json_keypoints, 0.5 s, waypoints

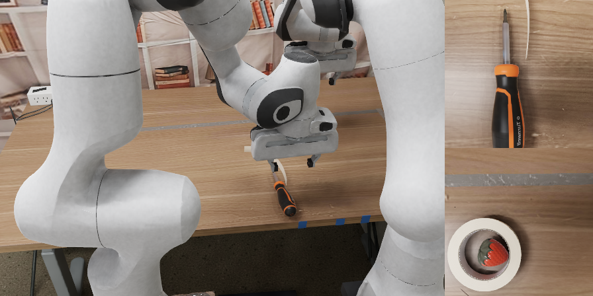R 613 -261 198, -1 0 -100, 0 -100 0, 77. L 329 -121 132, 1 -4 -100, 0 -100 4, 77. Camera -449 139 773, 80 -9 -59, -12 -99 -1
{"right": {"points": [614.0, -260.2, 317.8, 613.3, -212.0, 197.6, 613.2, -309.0, 197.9]}, "left": {"points": [327.7, -116.4, 251.5, 329.1, -168.9, 133.3, 328.8, -72.5, 129.9]}}

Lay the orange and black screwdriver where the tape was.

{"right": {"points": [614.0, -260.3, 317.7, 613.2, -211.6, 197.7, 613.1, -309.3, 197.8]}, "left": {"points": [321.2, -104.7, 251.9, 321.1, -154.3, 132.2, 321.6, -56.5, 131.6]}}
